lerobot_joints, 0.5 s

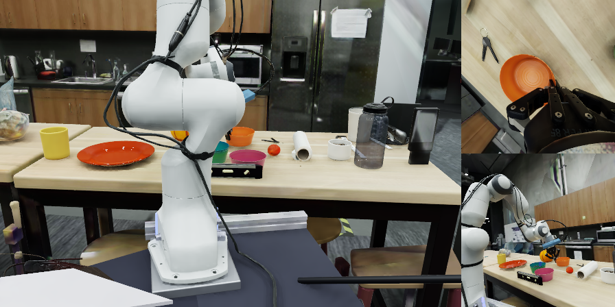R joints -9 16 -11 -129 -16 157 -35, 550 -212 41, 14 -21 -97, -48 84 -25, 5. Camera -806 75 443, 93 -20 -32, -21 -98 0
{"j1.pos": -9.2, "j2.pos": 16.2, "j3.pos": -11.2, "j4.pos": -129.1, "j5.pos": -16.1, "j6.pos": 157.4, "j7.pos": -34.8, "grip.pos": 6}

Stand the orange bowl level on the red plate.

{"j1.pos": -5.9, "j2.pos": 0.7, "j3.pos": -9.0, "j4.pos": -129.9, "j5.pos": -16.9, "j6.pos": 141.1, "j7.pos": -32.8, "grip.pos": 0}
